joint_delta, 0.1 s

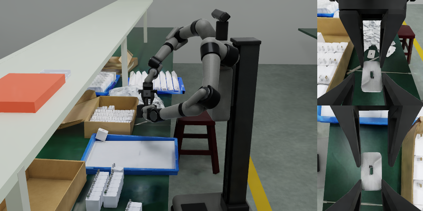R joints -53 63 -74 -122 27 31 -33, 352 -75 140, 5 50 -87, 100 -9 0, 25. L joints -23 48 -55 -103 28 -14 -47, 360 -35 140, -7 -97 -25, -100 8 -1, 36. Camera 483 1800 835, -9 -93 -34, -99 10 0

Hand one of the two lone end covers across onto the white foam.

R502501502503499496494475 L501498496503498504500464
